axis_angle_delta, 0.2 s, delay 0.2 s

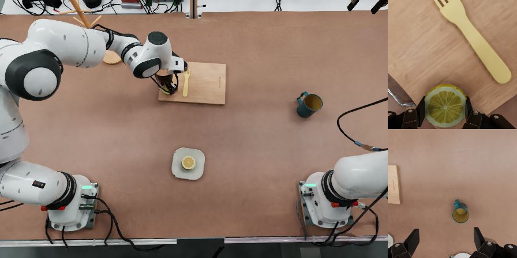R 514 -529 461, -10 13 -99, -2 -99 -13, 82. L 483 142 30, -1 0 -100, -70 -71 1, 55. Camera -108 18 1029, 36 0 -93, -1 -100 0

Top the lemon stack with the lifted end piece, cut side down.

right position: -3.5 12.0 -6.5; rotation: 0.83 0.38 -0.41 22.0; gripper: 8.3
left position: -1.2 1.7 7.0; rotation: -0.97 0.25 0.03 3.2; gripper: 5.5
